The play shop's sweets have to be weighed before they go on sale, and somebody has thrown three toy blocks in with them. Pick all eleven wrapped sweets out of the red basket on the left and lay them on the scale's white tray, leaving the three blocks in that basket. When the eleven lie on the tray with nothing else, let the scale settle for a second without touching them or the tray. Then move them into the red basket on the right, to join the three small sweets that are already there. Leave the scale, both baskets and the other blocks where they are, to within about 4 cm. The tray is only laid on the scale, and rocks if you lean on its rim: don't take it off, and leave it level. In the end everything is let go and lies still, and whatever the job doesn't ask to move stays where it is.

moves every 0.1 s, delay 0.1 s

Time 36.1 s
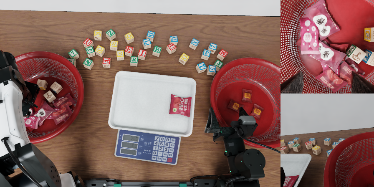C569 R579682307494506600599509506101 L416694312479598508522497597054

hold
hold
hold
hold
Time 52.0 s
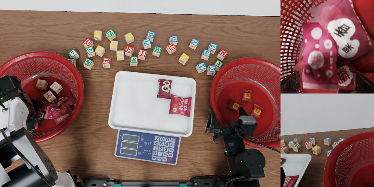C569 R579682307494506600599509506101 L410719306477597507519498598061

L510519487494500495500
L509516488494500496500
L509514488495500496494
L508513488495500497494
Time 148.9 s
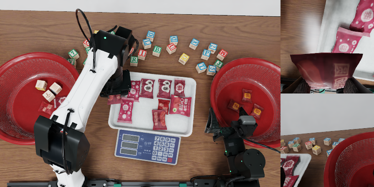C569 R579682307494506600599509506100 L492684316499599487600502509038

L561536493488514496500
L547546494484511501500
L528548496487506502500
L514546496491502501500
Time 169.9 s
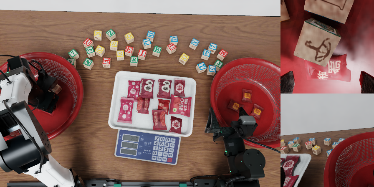C569 R579682307494506600599509506100 L420722320499600503595502470075

L504518488495500498500
L504518489495500498500
L505515489495500498500
L505512489496500498500
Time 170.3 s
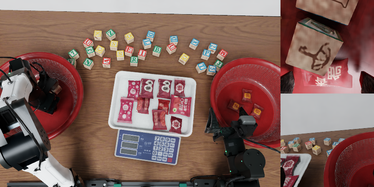C569 R579682307494506600599509506100 L421725319500600501595500470075

L504509490497500499494
L504508490497500499494
L504508490497500499487
L504508490497500499487
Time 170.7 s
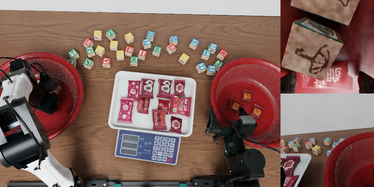C569 R579682307494506600599509506100 L421726319500600500595500470068

L503507493498500499487
L504506493497500499487
L506506492497501498487
L506506492497501498487
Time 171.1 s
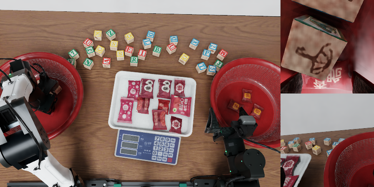C569 R579682307494506600599509506100 L420726319499600500595501470056

L506506492497501498487
L506506492497501498494
L506506492497500498494
L506506492497500498494
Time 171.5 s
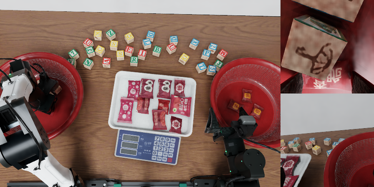C569 R579682307494506600599509506100 L420726319499600500595501470055

L506506492497500498504
L506506492497500498500
L506506492497500498500
L506506492497500498500
L506506492497500498500
L506506492497500498500
L506506492497500498500
L503496498501500500508
L500486504504500501500
L498470508509500504500
L496454513514500506500
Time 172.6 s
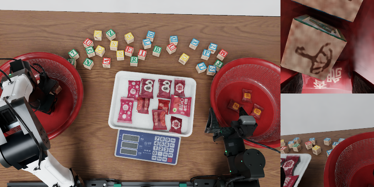C569 R579682307494506600599509506100 L420726319499600500595501470056

L496432512511497505500
L498419508505493502500
L505413514501488500500
L512409520502483500500
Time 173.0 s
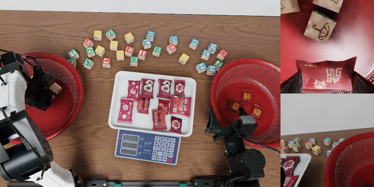C569 R579682307494506600599509506100 L420708318499600502596502473056

L525427522502483501500
L534449522502484501500
L531473516500487500500
L523485512500489500500
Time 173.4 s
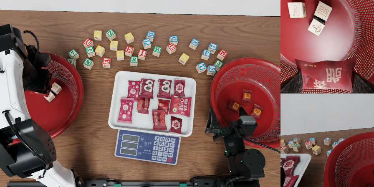C569 R579682307494506600599509506100 L428686323499600500599501485056

L511490508501492500500
L506491506502495501500
L503492505502497501500
L503492505
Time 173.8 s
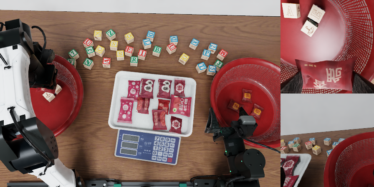C569 R579682307494506600599509506100 L432685324500600499600500492056

L502492505
L502492505
L502494503
L501497501
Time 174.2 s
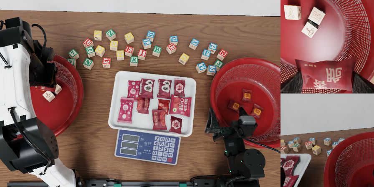C569 R579682307494506600599509506100 L432683326499600500600501492056

hold
hold
hold
hold
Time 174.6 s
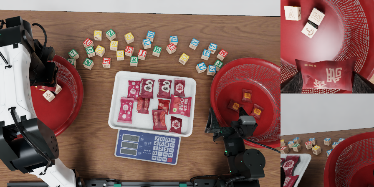C569 R579682307494506600599509506100 L433683326499600500600501493056

hold
L509500497500503500500
L518500495500507500500
L541500487500518500500
L560500477500528499500
L573498472501540499500
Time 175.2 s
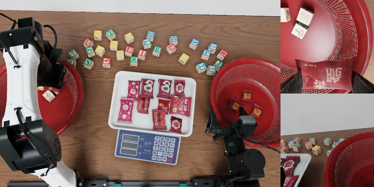C569 R579682307494506600599509506100 L442684324500600498598500482056

L576498473502546498500
L574501474501550497500
L571503475500551497500
L570504475500551497500
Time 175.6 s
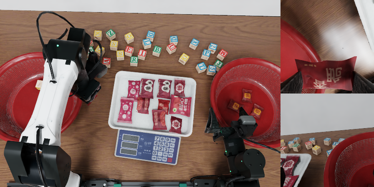C569 R579682307494506600599509506100 L468683316500600498578499437056

L571503475500552497500
L573506473499551496500
L575509474499551496500
L568522479499545496500
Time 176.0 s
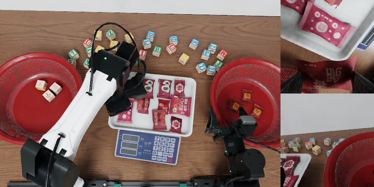C569 R579682307494506600599509506100 L493683308500600497532497405056

L560534485499539497500
L534541490498525498500
L513547491496515500500
L499539492496507501500
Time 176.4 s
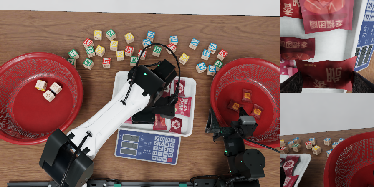C569 R579682307494506600599509506100 L512692304503600499494499400056

L496529493496504501500
L496518494497503501500
L497513495497502500500
L497510496497502500514
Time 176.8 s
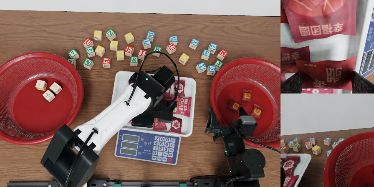C569 R579682307494506600599509506100 L512699303502600498491498400056

L497510496497501500513
L498509496497501500508
L498509495497501500500
L498507496
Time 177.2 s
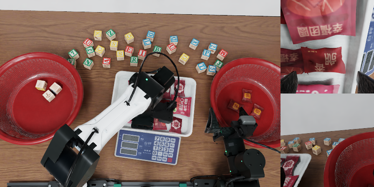C569 R579682307494506600599509506100 L512700303502600497490497401067

L499505497
L500502499
hold
L499492501
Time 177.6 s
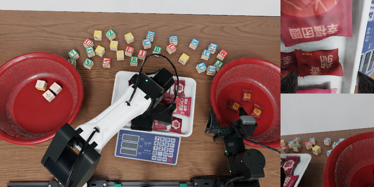C569 R579682307494506600599509506100 L512701302502600495489495401067

L499483501
R495499505496500500500 L486465506501491500500
R489499510493500500500 L475448513503482500500
R477497522481502500500 L454452522505468499500
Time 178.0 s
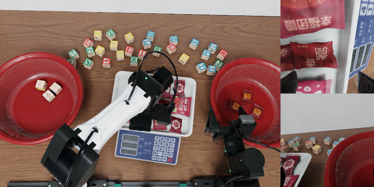C569 R577683308493509599599509507100 L508698301499600491493491401067

R470489531473504499500 L440459526508458498500
R468485535466508499500 L430471525507452500500
R469485534465510500500 L429480520505450502500
R466483530466511501495 L431488515503449503496
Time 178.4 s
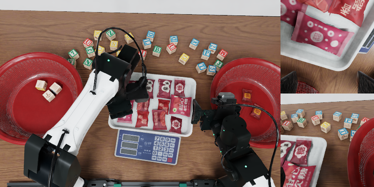C569 R565685316492548587600505507100 L489688310504600496535495406067

R461482527466510502495 L431492512502449504500
R456485524466509503500 L430491512502449504495
R451485522467508505500 L428491513502448505500
R443489517465507506500 L426490515502449505500
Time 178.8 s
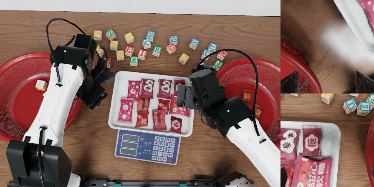C569 R554683323502584554600499497096 L466687315504600497578495438064

R437492513463506506500 L424489519502450505500
R437495511469506506500 L431490519502458505500
R440498509474505507500 L439491516501465505500
R454499505484504508500 L457491511501477505500
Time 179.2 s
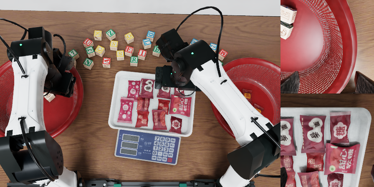C569 R537681327506599513600495492096 L443687321504600499598496483063

R465499504492503508500 L469491508501484505500
R479499500497502506500 L482491504501491504500
R487498499499502504500 L488491502501494504500
R493500498 L491491501501496504500
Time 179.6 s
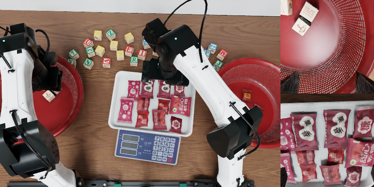C569 R528681328500600504600500490096 L435687323503600500600497498063

R495501498 L492491501501497504500
R495501498 L492491501501497504500
R495501498 L492491501501497504500
R496501499 L493493501501498503500
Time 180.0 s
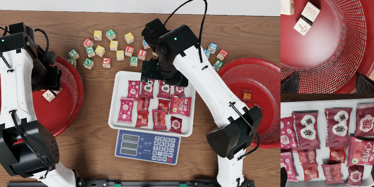C569 R527681328499600503599501489096 L435686323502600500600498499063

R497501500 L496496500
L498498499
hold
hold
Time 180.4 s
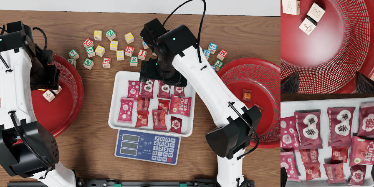C569 R526681328499600503599502489096 L433685324500600501600500501063

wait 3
R495502496500499500494
R489505492499499500494
R475513480498499499487
R464520472498500498487
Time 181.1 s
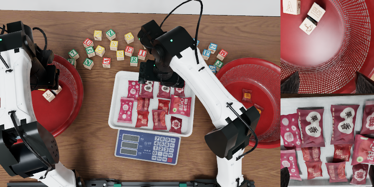C569 R523681326498600503600502490088 L433685324500600500600500501063

R454529463497501498487
R450533459496502497487
R456538463496503496487
R463541467496504496487
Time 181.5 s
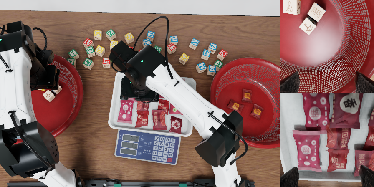C569 R506688315498600503600502495067 L433685324500600500600500501063

R481543479497505497491
R495543489498505497500
R505534495498504496500
R508525497498503496500
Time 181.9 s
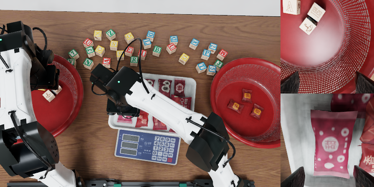C569 R496700308499600501600501493056 L433685324500600500600500501063

R508519500499502497500
R508518500
R508517500498501497500
R507517500498501496500
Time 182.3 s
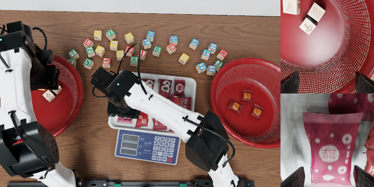C569 R497704308500600501600501492056 L433685324500600500600500501063

R507515500498501496500
R507513501498501497500
R506508501499501498494
R506507501499501498494
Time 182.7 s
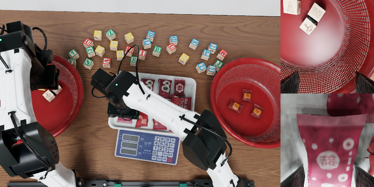C569 R497706307501600499600499492054 L433685324500600501600500501063

R506507500499501498487
R506507501499501498487
R506507500499500498487
R506506499499500498487
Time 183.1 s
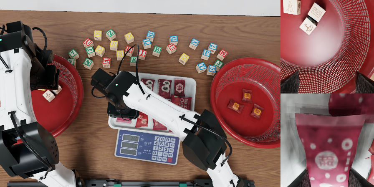C569 R496707308501600499600499492039 L433685324500600501600500501063

R506506499499500497487
R506506499499500498487
R505506499499500498487
R505506499499500498494
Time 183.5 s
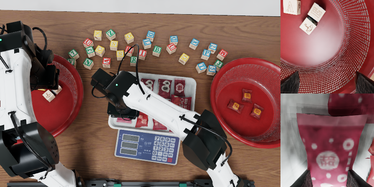C569 R497707308501600499600499492036 L433685324500600501600500501063

R505506499499500498494
R505506499499500498494
R505506499499500498504
R505506499
R505506499
R505506499
R505506499
R505506499
R505506499
R503497501501500500500
R501489503502500502500
R508468504
R515447504
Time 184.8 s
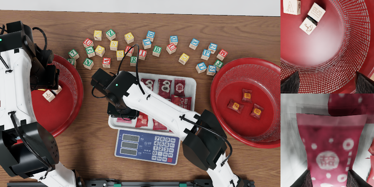C569 R497706307501600499600499492036 L433685323500600501600500501063

R539441509503500503500
R555443517507499508500
R576455514506498507500
R584469511505497505500
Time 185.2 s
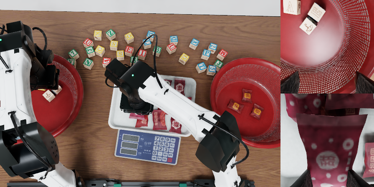C569 R512696309503600497599496488036 L433685323500600501600500501063

R583481509504495503500
R583486507503494502500
R582486507503493502500
R582485508504492503500
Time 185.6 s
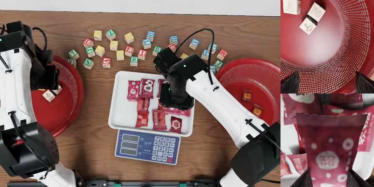C569 R541692311502600496599497484036 L433685323500600501600500501063

R582485508505491503500
R583486507505491502500
R582487507505490501500
R582488506504489501500
